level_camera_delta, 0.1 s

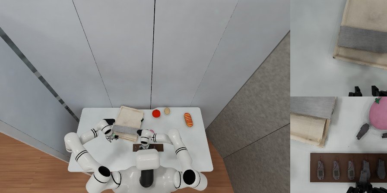R -10 1363 350, 0 100 0, 100 0 -1, 15. L -268 1272 418, 0 99 11, 100 0 0, 28. Camera 1403, -1 84 55, 100 1 0

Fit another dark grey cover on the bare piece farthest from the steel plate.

R493500495500495500485
